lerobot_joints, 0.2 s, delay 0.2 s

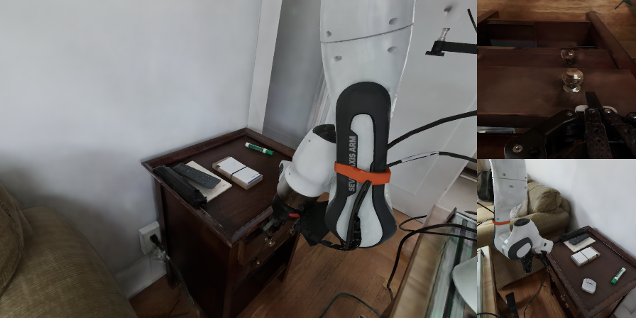R joints 23 47 -11 -150 -8 210 24, 400 70 -36, 23 -1 -97, 1 100 -1, 0. Camera 182 462 451, 58 -63 -52, -70 -71 9
{"j1.pos": 22.9, "j2.pos": 46.9, "j3.pos": -11.1, "j4.pos": -149.5, "j5.pos": -7.8, "j6.pos": 209.9, "j7.pos": 23.5, "grip.pos": 0}

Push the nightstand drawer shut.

{"j1.pos": 21.1, "j2.pos": 42.6, "j3.pos": -10.0, "j4.pos": -152.6, "j5.pos": -9.9, "j6.pos": 205.7, "j7.pos": 23.7, "grip.pos": 45}
